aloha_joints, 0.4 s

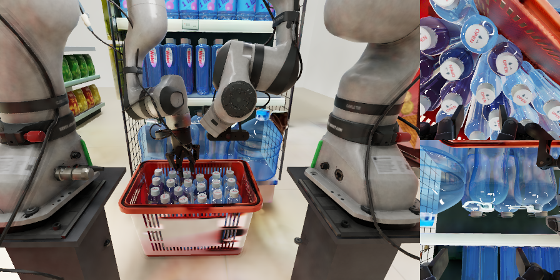R joints 18 24 48 -162 -115 94 -10, 321 -70 527, 94 0 -34, 0 100 0, 89. L joints -18 46 -16 -142 -7 183 -63, 288 65 300, -16 -13 -98, 65 -76 0, 50. Camera -424 -3 735, 92 -2 -39, -2 -100 1
[-0.310, 0.807, -0.287, -2.481, -0.130, 3.193, -1.098, 0.56, 0.312, 0.427, 0.830, -2.826, -2.012, 1.645, -0.170, 1.00]

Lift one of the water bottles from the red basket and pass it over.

[-0.322, 0.903, -0.267, -2.411, -0.119, 3.218, -1.087, 0.56, 0.332, 0.480, 0.806, -2.816, -2.029, 1.605, -0.152, 1.00]
